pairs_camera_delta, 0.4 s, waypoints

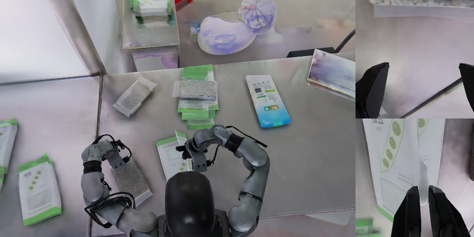R 29 149 891, -31 50 81, -91 8 -40, 8. L -270 144 987, -4 22 98, -84 52 -15, 65. Camera 1001, -2 -46 -89

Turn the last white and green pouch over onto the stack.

R: position x=-52 y=+31 z=+31 rotation rx=+1.1 ry=+0.4 rz=+0.4 grip=-8 | L: rotation rx=+0.1 ry=+0.0 rz=+0.0 grip=+1
